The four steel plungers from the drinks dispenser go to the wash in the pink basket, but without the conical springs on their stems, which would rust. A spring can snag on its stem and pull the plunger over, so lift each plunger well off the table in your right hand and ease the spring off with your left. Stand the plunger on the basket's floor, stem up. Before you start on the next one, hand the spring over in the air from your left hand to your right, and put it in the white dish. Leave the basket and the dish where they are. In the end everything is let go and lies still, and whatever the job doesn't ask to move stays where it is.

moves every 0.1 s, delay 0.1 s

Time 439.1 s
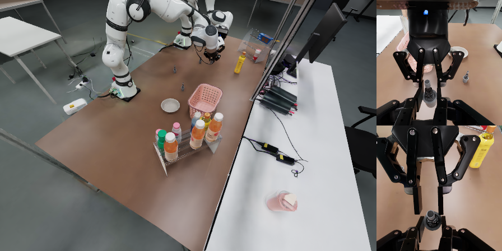C553 R566654538523582553591500460032e439558492 L565645539467557425409500540028e536554680

L499502493
L499501494
L499501495
L500502497
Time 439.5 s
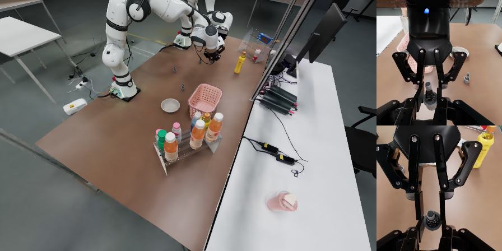C553 R566654538523582553591500460032e439558492 L565645538467557425408500540028e536555679

L501502499
L502502500
L502501501
hold
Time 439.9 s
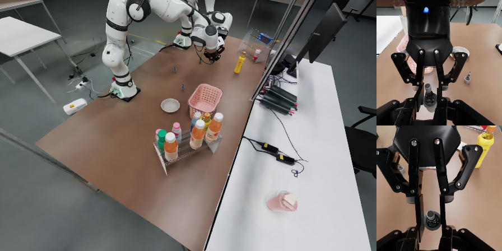C553 R566654538523582553591500460032e439558492 L565646537467557425408501540028e536555679

hold
hold
hold
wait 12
L500499501500500501472
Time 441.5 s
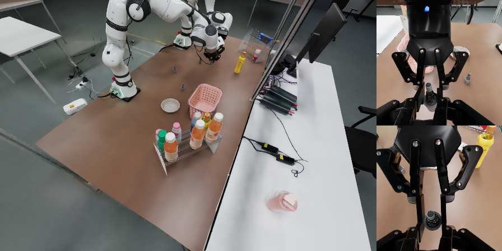C553 R566654538523582553591500459032e439558492 L565646537467557425408501540028e536555678

L500499501500500500472
L500499501500500500472
L501499501501500500485
L501499501501500500486
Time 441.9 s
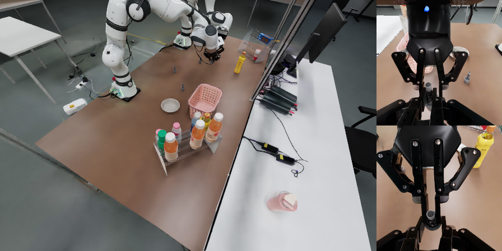C553 R566654538523582553591500459032e439558492 L565646537467557425409500541013e536555678

L501499501501500500486
hold
hold
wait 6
R499501500498495497490 L500496501499501498490
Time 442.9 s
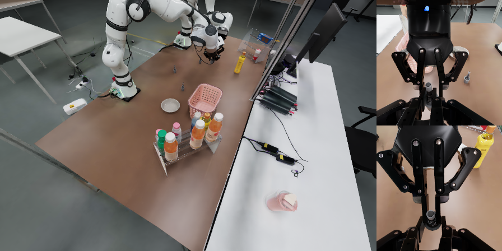C553 R566654538523582553591500459032e439558492 L565646537467558425409500541013e536555679

R499501500497490494490 L500493501498503495490
R499501500496487492490 L501489500497505493490
R499501500496487492490 L501487500496506492490
R499502500499497499490 L502485500496505493490
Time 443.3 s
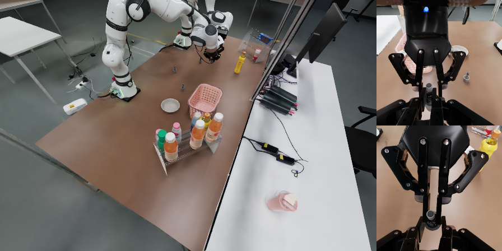C553 R566653538523582553594494467032e439558492 L565645537467558426410503543013e536555679

R499503499501506505490 L502486500496503495490
R499503500503514510490 L502487500497501497490
R499503499505519513490 L502487500498500499490
R499505499505521514490 L501486500499499501490
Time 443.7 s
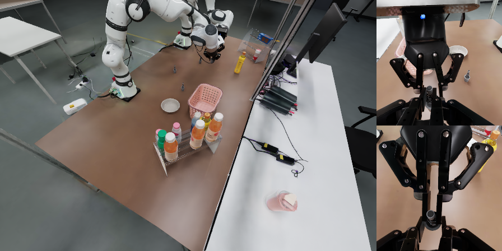C553 R566653539523581553593498463032e438557492 L565642537467558426411506545013e535554680

R499506499505521514490 L500485500500498502490
R499507498501508506490 L499484500501496506490
R500506498497496498490 L498485500503493509490
R501504498494486491490 L498488501504493510490
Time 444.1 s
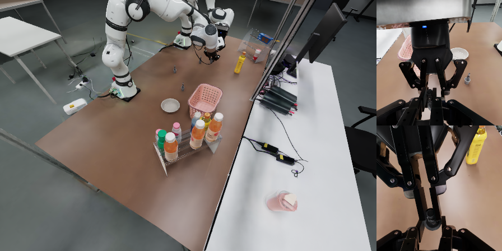C553 R565653539523581554587508451032e438557492 L566638537467557425409501541013e534553681

R502503498492479486490 L498491501504494509490
R502503498493482488490 L499491501502497504490
R502503498495486491490 L500490500500500500490
R501504499498499499490 L502488500498502496490
